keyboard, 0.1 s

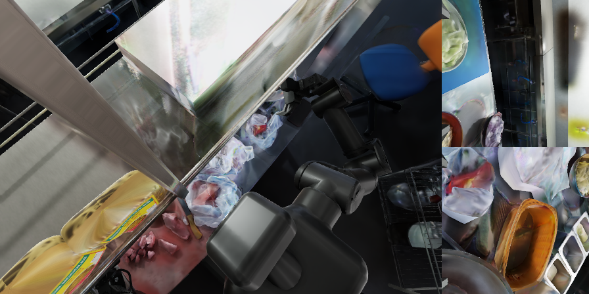R 232 913 515, -63 78 5, -9 -14 99, 107. L -443 891 -37, -55 28 79, 82 1 57, 107. Camera 1108, 0 95 32, 100 0 0

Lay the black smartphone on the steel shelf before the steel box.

R> d5 f2 w1 q1 l1
